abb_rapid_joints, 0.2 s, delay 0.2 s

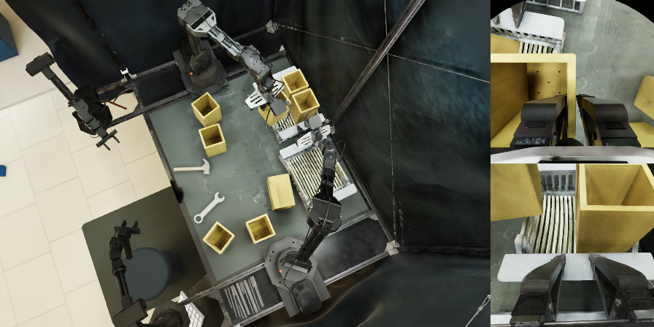R joints -42 27 7 79 35 -105, 289 38 100, -1 84 -54, 100 3 2, 30. L joints 22 -5 7 -1 77 15, 148 129 223, 3 -19 -98, -98 -19 1, 7. Camera -143 -323 1426, 10 22 -97, 91 -41 0
T_ROB_R: MoveAbsJ [-41.7,26.9,7.2,78.9,34.7,-104.9], vmax, fine, tool0;
T_ROB_R: g_MoveTo 30.4;
T_ROB_L: MoveAbsJ [22.4,-5.0,7.5,-1.2,77.1,14.8], vmax, fine, tool0;
T_ROB_L: g_MoveTo 7.4;

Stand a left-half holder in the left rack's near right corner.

T_ROB_R: MoveAbsJ [-41.2,27.5,7.7,78.0,34.9,-104.4], vmax, fine, tool0;
T_ROB_R: g_MoveTo 30.2;
T_ROB_L: MoveAbsJ [26.4,-1.5,5.6,-3.5,75.5,24.9], vmax, fine, tool0;
T_ROB_L: g_MoveTo 0.0;
